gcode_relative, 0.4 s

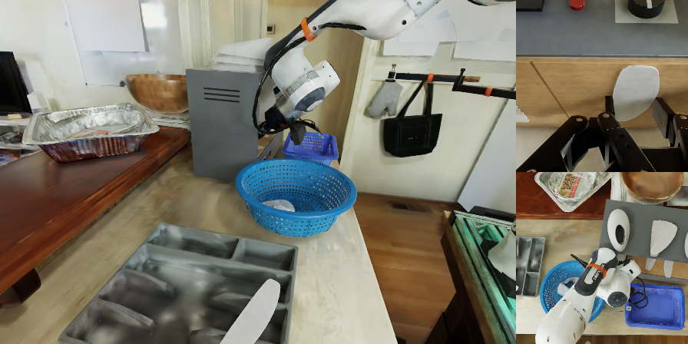R 749 -116 113, 71 7 -70, -10 99 0, 39. Camera 403 608 401, 35 -83 -44, -92 -40 4

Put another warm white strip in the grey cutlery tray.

G91 G1 X-82.7 Y-2.3 Z18.8 A0.0 B0.6 C9.9 S28.6
